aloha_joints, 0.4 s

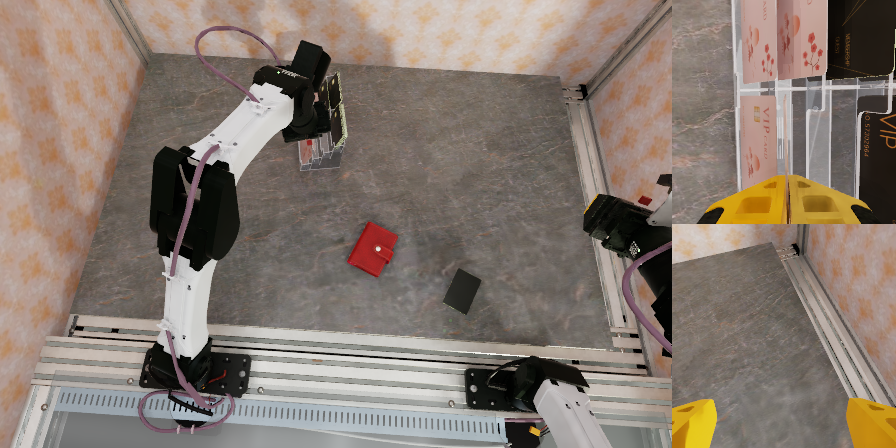R joints -12 47 58 -47 6 4, 252 -372 281, 77 -26 -58, -32 -95 0, 66. L joints -16 129 114 -52 -2 -31, 500 127 92, 37 -8 -93, 17 -97 15, 1. Camera 8 51 780, 37 1 -93, 6 -100 1
[-0.285, 2.254, 1.982, -0.901, -0.041, -0.550, 0.01, -0.203, 0.812, 1.009, -0.818, 0.102, 0.077, 0.71]

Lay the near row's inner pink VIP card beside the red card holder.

[-0.271, 2.192, 1.993, -0.921, -0.028, -0.525, 0.00, -0.203, 0.812, 1.009, -0.818, 0.102, 0.077, 0.71]
